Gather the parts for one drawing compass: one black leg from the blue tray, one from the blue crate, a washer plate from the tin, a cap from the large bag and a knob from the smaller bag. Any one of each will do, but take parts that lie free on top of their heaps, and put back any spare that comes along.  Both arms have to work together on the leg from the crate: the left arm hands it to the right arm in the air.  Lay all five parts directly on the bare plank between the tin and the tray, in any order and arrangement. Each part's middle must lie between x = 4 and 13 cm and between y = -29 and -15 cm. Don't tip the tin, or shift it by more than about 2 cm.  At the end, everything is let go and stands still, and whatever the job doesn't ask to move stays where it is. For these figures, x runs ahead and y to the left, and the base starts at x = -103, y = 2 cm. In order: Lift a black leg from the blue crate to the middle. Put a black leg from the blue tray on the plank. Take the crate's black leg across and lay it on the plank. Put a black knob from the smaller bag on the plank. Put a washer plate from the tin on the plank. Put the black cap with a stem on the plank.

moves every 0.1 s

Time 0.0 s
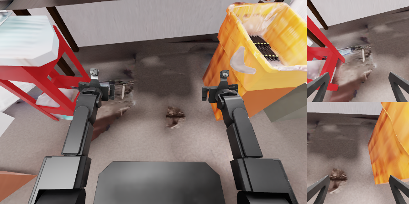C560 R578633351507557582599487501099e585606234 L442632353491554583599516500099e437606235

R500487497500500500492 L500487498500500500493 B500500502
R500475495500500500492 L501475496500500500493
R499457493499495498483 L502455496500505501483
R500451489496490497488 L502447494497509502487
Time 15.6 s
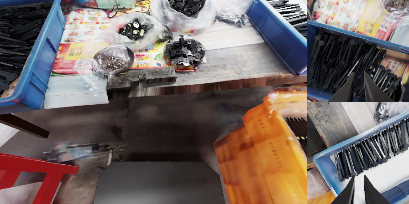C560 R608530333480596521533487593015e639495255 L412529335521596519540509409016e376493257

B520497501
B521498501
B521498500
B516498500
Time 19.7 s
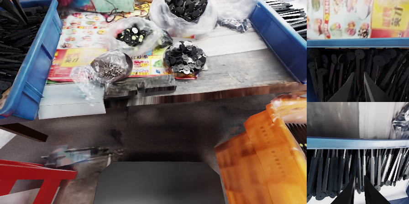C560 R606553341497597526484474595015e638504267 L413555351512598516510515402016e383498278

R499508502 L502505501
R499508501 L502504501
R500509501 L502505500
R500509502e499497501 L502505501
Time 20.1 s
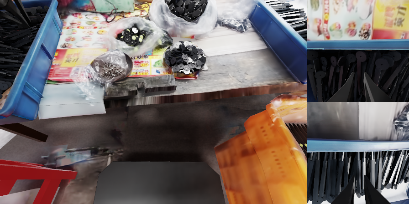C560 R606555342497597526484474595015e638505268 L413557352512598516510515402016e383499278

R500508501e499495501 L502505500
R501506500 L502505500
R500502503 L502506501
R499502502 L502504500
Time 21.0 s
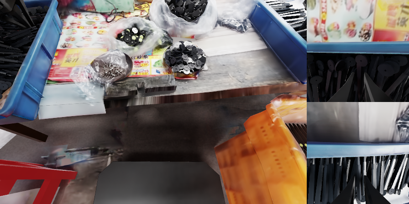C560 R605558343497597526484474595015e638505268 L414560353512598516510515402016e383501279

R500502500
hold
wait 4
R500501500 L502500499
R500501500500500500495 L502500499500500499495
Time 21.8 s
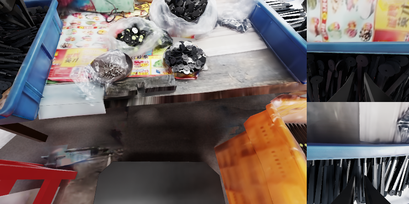C560 R605559343497597525484475595015e638505268 L414560353512598516510515402016e383501279

R500500500500500500495 L502500498500500499495
R500499500500500500495 L501500498500500500494
R500499500500500500495 L500500498499500500495
R500499500501500500495 L500500500500500499495
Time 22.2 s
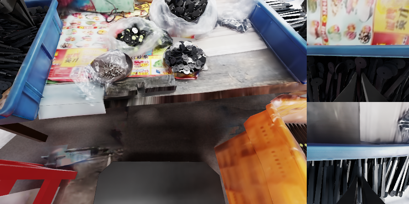C560 R605559343497597525484475595006e638505268 L415559352513598516510515402007e383501279

R500499500501500500495 L498499501500499500495
R500499500500500500495 L497500500500499501495
R500500499500500500495 L499499500500500500495
R503495500500501500506 L499494500500500500506
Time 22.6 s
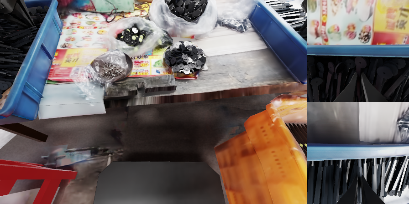C560 R605559343497597526484474595006e638505268 L415559352513598516510515402007e383501279

R504490499 L499489501
R504489501 L499491501
R504490503 L499492503
R504493502 L499494502
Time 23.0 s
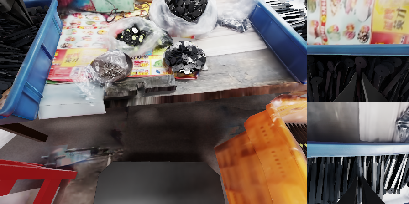C560 R605557343497597525483475595006e638504268 L415559352513598515510514401007e383500279

R503494502 L499494502
R503494502 L499494502
R502495502 L499494502
R501497501 L499495502
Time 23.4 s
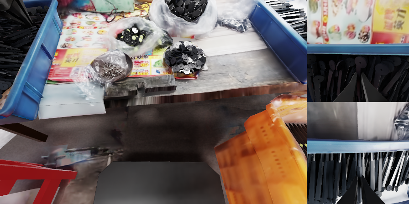C560 R606556343497597526484474595006e638504268 L415558352513598516510515402007e383500279

L499497502
L499498501
L499498501
hold
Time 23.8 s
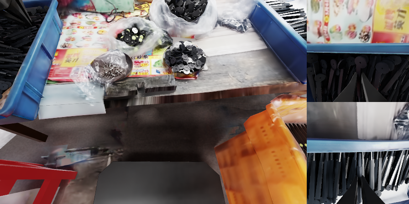C560 R606556343497597526484474595006e638503268 L414557352513598516510515402007e383499279

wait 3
R503492500 L500489500
R506485500 L501478499
R506474501 L500464501501500499500
R505471500499501500500 L500457501501500498500
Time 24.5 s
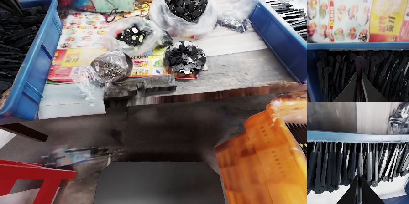C560 R608549342496597525484475595006e637499267 L415547351516598515510514401007e384494278

R499467497497501499500 L505455500503499492500
R492466494496501499500 L513454497503498485500
R484478489497500497500 L521470493502499486500
R480492485496501498500 L524486492502499489500
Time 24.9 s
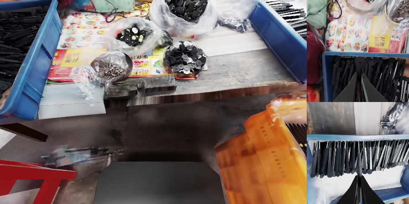C560 R605537340496597522488478597006e634487266 L421531351531593519514515402007e385487275

R475502479494498498500e493479496 L532495487501501489500
R474503480496498497500 L536498484501502488500
R471502479496498498500 L539501484501503487500
R472505478495497499500 L539504484501503488500
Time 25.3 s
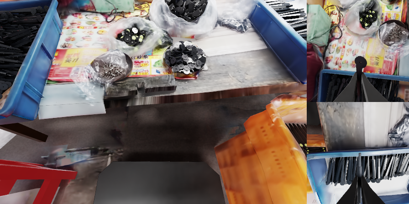C560 R594538332497599515490485598006e631481264 L436527348550584523519515403007e382489272

R472505479495497498500 L538509483500502489500
R472504478496498498500e498498502 L537509482501503489500
R472504478496497498500e499500502 L537508482501503490500
R471506478496497501500 L537509482500502490500
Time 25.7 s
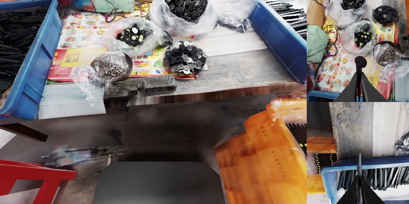C560 R586538326498599511490489599006e630478264 L448527345562575524522513403007e380493270

R473510477495498500500 L538508481501503489500
R472508477495497499500 L537509481501503489500
R473509477495497498500 L536509482500502489500
R474510479496498499500 L537508481500503489500
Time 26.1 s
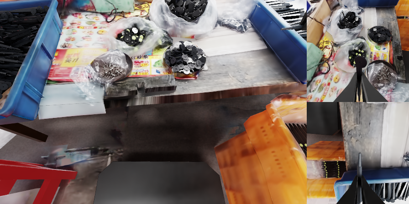C560 R575541319497600505492495600006e628477266 L464527341576560526525511404007e379497271

R475512478496498499500e496502510 L537508480501503490500e498517505
R481520482495497499500e498510513 L538507480501503490500e499518507
R485530486494497500500 L541506479501504488500
R489534489494498499500 L539506480501503489500
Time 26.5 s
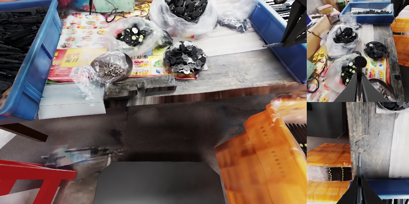C560 R569548314497600500493500600006e628479270 L477528338585544529529508405007e379502273

R493533491494498499500 L541507479501504489500
R496533493494498500500 L543507477501504489500
R498534494494499500500e502524515 L541507478501504490500
R498531495496500499500e503525513 L541506477502505489500
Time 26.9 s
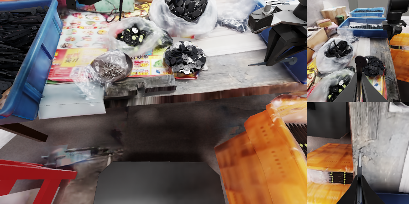C560 R568559313499600494492505600006e627485275 L491528334591528531530506405007e382506280

R497528496 L541505478501504488500e511523522
R498523497 L540506477500503489500e513525523
R498520495 L537504477501504489500
R498517494 L531502478501504492500
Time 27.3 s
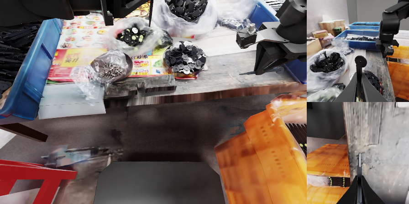C560 R568567313499600494492505600006e628490278 L505529330594513531531503405007e387513288

R498514495 L525502483500503493500
R498513495e503514503 L521502484501503494500
R498510495e504513502 L515503487500503496500
R499509495 L512502487500503497500
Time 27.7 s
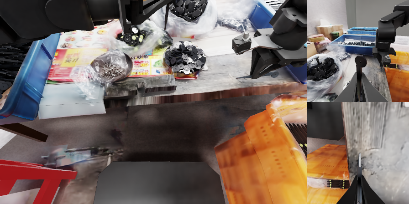C560 R567570313499600494492506599006e628493279 L511529328595506530530501405007e391516293

R500507496 L510500489501502496500
R499507495 L511501487501502496500
R499507495 L511502487500502497500
R499507495 L511501487500503497500
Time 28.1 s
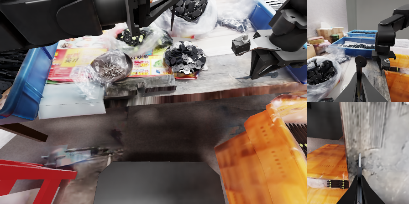C560 R567570313499600494492506600006e628494279 L514529327595502531531501405007e393518295

R499508495 L511500488500503497500
R499507495 L508501490500502497500
R499506495498499501520 L505500490e502511501
R499505495498499501520 L503501490
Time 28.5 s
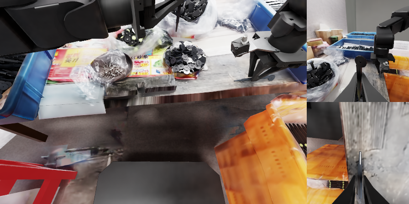C560 R567571313499600494492506599018e628494280 L516529327595500530530500405007e395520296

R499505496499500501513 L503500490
R499505496 L503500490
R499505496 L503500491
R500503497 L502500493
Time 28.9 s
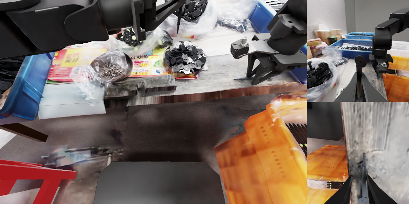C560 R567572312498600493492507599025e628495280 L516529325596499529529500404007e395521296

R499501498 L501500497
L501499498
hold
hold
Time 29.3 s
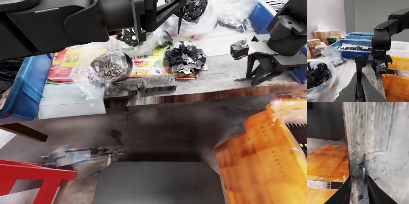C560 R567572312498600493492507599025e629495280 L516529324596499529529500404007e395521296

hold
hold
R499487500
R499475500
R497468503503502508500
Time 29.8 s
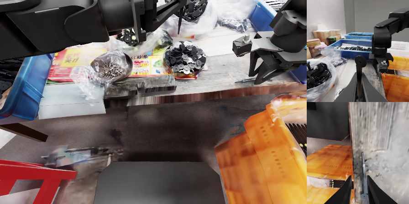C560 R566568311496600492492508599025e629494278 L516529324596499529529500404007e395521296

R497467506505504516500
R498470503504506518500
R497471506505507518500
R491471506506506518500
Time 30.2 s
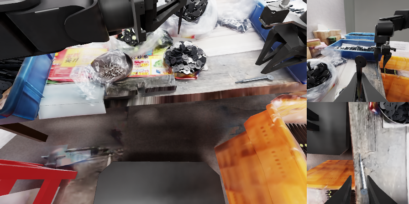C560 R564560311473596496496503600025e635495269 L516529324596499529529500404007e395521296

R490473506505506518500
R486475505505505518500
R483478504504505518500
R481483502503505518500
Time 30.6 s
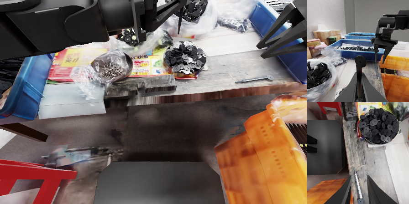C560 R557549314445583507506496600025e639497261 L516529324596499529529500404007e395521296

R481489501503505518500
R480491500503504517500
R479491499502504517500
R478491500503504517500
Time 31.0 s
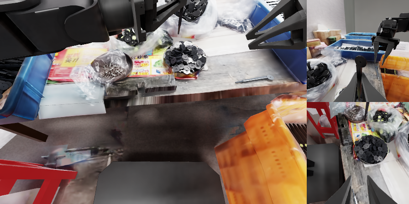C560 R550545315427567515515494599025e641501259 L516529324596499529529500404007e395521296

R479492499503504518500e504515499
R479493499502503518500e503515501
R478494499502504517500
R477494501503504517500
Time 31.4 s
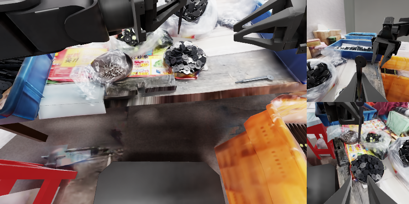C560 R540540317412540527526493596025e642507260 L516529324596499529529500404007e395521296

R475494497503502518500
R475497499501503517500
R473497499502502516500
R481499496501499509500
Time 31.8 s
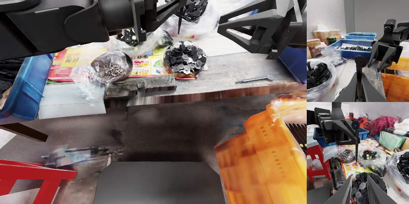C560 R532538319408517534534496594025e641511264 L516529324596499529529500404007e395521296

R484500497500499508500
R484496503502502511500
R482501500501500509500
R485500497500499506500
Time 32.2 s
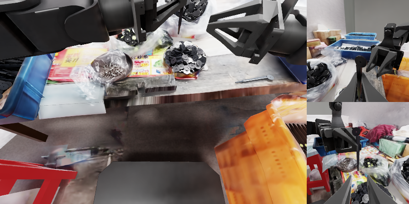C560 R528538320407504537537499593025e639514269 L516529324596499529529500404007e395521296

R489499499500499503500e496509509
R489499500e495508509
R488500501500499502500
R489499502
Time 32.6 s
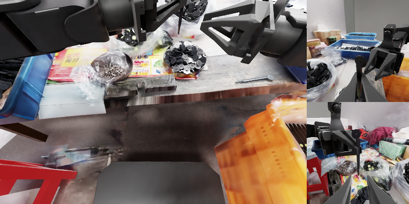C560 R525537321407502537537499593025e638517271 L516529324596499529529500404007e395521296

R489500501500499502500
R491499500
R493500499
R496500499
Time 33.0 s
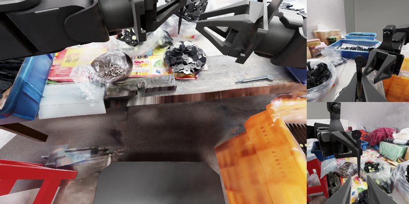C560 R523537321407500537537500593025e636518273 L516529324596499529529500404007e395521296

R496499499
R497500499
R497499499
R497500499
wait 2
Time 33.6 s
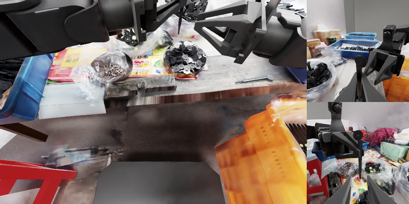C560 R523537321407500537537500593025e636518274 L516529324596499529529500404007e395521296

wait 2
R495499503
R489498506
R491498504
R493498505
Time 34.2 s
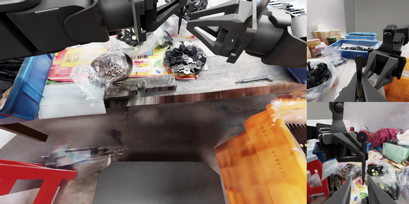C560 R519537321406499535535500594025e634519277 L516529324596499529529500404007e395521296

R494498508
R492498508
R493498507
R497498507
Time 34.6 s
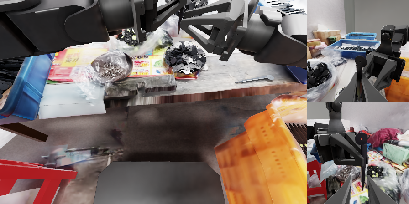C560 R516537322406500535535499594025e632519280 L516529324596499529529500404007e395521296

R497498507500501500495
R495497507500501500495
R495498507
R497497505500500500492
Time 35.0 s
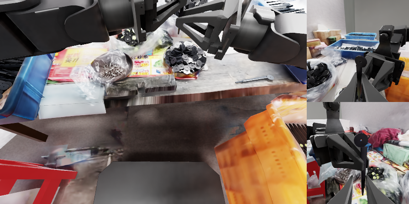C560 R514537323407500536536500593021e630520283 L516529324596499529529500404007e395521296

R501498505500501500495
R502497505500501500493
R501497503500501500494
R501497503501501500495
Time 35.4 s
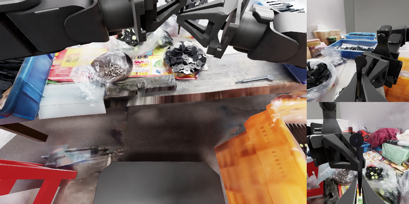C560 R514537324407500537537500593007e630520283 L516529324596499529529500404007e395521296

R501497501501500500495
R501498501500500500495
R500498501500500500495
R500498501500500500495
R500498501501500500495
R500498501501500500506
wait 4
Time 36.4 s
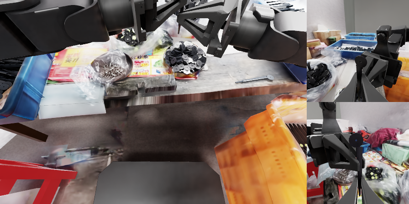C560 R514537325407500536536500593005e630520283 L516529324596499529529500404007e395521296

L499501500500500501515
L499500500500500501515
L499499501500500500510
hold
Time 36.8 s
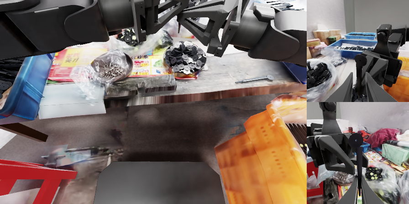C560 R514537325407500536536500593005e630519283 L516529324596499529529500404021e395521296

hold
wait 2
R511501496499500499500 L491499498
R521501492499500498500 L483499494
R532502495499500490500 L471499493
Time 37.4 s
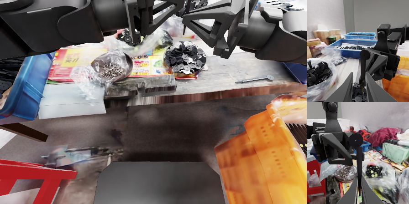C560 R518538323406504534534499594005e633518279 L513529323596499528528501404021e392521293

R533502495499498483500 L466499488
R529498499500499484500 L464498487
R528502503499500486500 L464498487
R523504503498500489500 L470497490
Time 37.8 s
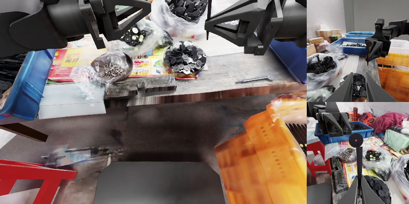C560 R528539320408525530529494596005e638511270 L499529320596500528528501404021e381518279

R523503505499501489500 L470497490e480500466
R524504504499499487500 L469496488e481500463
R523502504499500488500 L468498491
R524502507499501489500e505497488 L467498493
